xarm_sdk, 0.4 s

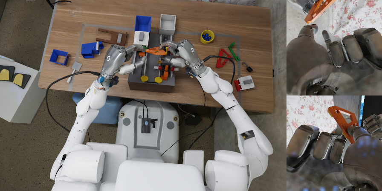R 445 2 347, 11 96 -26, -82 -6 -58, 2, tips -53 -155 230, -53 -165 232, -29 -143 139, -8 -144 134, 11 -149 126. L 403 62 396, 43 -85 -29, 79 20 58, 14, tips -61 154 218, -59 176 219, -33 153 124, -12 156 120, 8 161 112. Camera 107 43 1037, 20 2 -98, 8 -100 0
right.set_servo_cartesian([445.2, 2.3, 347.3, -114.3, 50.9, -25.9])
right.set_gripper_position(20)
right.move_thumb(-53.2, -155.1, 230.1)
right.move_index(-53.1, -165.2, 231.5)
right.move_middle(-29.1, -142.9, 139.1)
right.move_ring(-8.3, -143.5, 134.2)
right.move_little(11.3, -148.9, 126.0)
left.set_servo_cartesian([403.1, 61.6, 396.3, 116.8, 49.8, 47.9])
left.set_gripper_position(125)
left.move_thumb(-60.6, 154.4, 218.0)
left.move_index(-59.4, 176.2, 218.7)
left.move_middle(-32.9, 153.4, 123.6)
left.move_ring(-11.7, 155.8, 120.0)
left.move_little(8.2, 161.3, 112.3)

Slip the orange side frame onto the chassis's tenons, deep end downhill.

right.set_servo_cartesian([457.1, 2.8, 325.3, -125.8, 36.9, -28.9])
right.set_gripper_position(0)
right.move_index(-53.4, -165.8, 231.8)
left.set_servo_cartesian([402.9, 61.6, 396.3, 116.8, 49.8, 47.8])
left.set_gripper_position(143)
left.move_thumb(-60.2, 155.1, 217.7)
left.move_index(-59.1, 175.5, 218.5)
left.move_ring(-11.7, 156.0, 119.8)
